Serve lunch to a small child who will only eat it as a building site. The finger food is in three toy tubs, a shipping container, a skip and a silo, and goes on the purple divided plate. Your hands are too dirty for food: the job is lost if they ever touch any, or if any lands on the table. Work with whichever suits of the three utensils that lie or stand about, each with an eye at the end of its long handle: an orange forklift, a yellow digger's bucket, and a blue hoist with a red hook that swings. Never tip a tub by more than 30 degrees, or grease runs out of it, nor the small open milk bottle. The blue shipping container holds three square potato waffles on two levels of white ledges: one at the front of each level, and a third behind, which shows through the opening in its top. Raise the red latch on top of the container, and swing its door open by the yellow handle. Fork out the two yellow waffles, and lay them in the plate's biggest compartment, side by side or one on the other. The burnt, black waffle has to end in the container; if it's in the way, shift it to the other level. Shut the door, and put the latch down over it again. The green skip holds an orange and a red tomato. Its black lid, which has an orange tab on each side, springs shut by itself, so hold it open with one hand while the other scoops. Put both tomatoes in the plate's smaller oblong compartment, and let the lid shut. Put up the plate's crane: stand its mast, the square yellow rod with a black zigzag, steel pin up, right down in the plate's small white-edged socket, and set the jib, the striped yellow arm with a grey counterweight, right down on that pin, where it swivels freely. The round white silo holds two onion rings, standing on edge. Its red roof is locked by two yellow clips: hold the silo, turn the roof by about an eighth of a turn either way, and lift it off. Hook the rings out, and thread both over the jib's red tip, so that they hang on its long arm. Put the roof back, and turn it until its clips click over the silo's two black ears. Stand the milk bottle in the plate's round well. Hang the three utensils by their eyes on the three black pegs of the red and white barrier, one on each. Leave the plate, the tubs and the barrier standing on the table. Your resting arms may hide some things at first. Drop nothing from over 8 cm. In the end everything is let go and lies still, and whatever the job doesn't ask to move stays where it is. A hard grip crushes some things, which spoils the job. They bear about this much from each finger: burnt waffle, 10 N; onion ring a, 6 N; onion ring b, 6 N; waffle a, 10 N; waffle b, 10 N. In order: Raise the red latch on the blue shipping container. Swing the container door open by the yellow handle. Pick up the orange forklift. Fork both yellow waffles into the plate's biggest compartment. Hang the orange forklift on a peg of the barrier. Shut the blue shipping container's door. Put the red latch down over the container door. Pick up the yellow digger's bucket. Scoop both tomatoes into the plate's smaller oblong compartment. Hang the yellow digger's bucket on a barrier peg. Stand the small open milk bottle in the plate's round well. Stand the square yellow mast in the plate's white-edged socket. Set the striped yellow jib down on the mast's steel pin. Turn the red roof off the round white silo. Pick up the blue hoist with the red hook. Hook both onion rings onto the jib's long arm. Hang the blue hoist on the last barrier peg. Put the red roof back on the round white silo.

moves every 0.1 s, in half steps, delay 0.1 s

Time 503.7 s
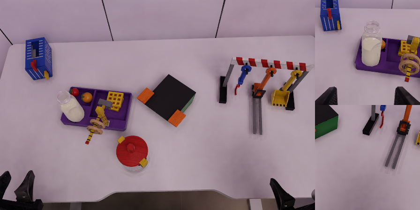C564 R567651276480550584598505519099 L421644282501547588600499500044

R512492489503516503500
R513492491503516503500
R506492492500510503500
R500492494
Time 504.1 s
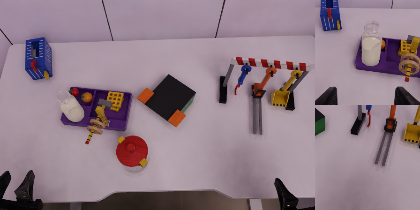C564 R569651275488550586599505511099 L421644282500547588600499500044

R497492497
R496492498
R496492498
R496492498
R496492498
R496492498
R496492498
R496492498
R496494498
